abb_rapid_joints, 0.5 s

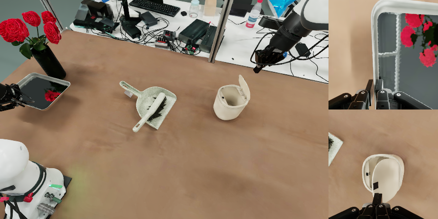R joints -4 44 44 -64 -13 98 3, 642 -174 291, -12 25 -96, 48 -83 -28, 0. L joints 19 -17 32 -165 -6 157 -32, 269 804 120, 24 -1 -97, 97 0 24, 7. Camera 21 10 798, 53 18 -83, 32 -95 0
T_ROB_R: MoveAbsJ [-3.7,44.2,43.5,-63.7,-12.5,98.4,3.4], vmax, fine, tool0;
T_ROB_R: g_MoveTo 0.4;
T_ROB_L: MoveAbsJ [18.9,-17.4,32.4,-164.9,-6.3,157.1,-32.2], vmax, fine, tool0;
T_ROB_L: g_MoveTo 6.9;

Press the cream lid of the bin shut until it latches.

T_ROB_R: MoveAbsJ [-3.5,46.7,42.6,-62.2,-14.6,98.2,3.1], vmax, fine, tool0;
T_ROB_R: g_MoveTo 0.1;
T_ROB_L: MoveAbsJ [1.7,2.0,49.7,-153.1,-52.7,158.0,10.2], vmax, fine, tool0;
T_ROB_L: g_MoveTo 0.1;
